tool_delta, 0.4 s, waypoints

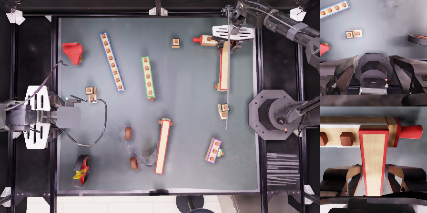R 268 808 255, -1 94 -35, 100 -1 -5, 31. L -285 579 -4, 3 100 -1, 0 -1 -100, 54. Camera 846, 1 100 4, 100 -1 0

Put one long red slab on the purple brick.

R477493454499503492469 L504499506501497499500
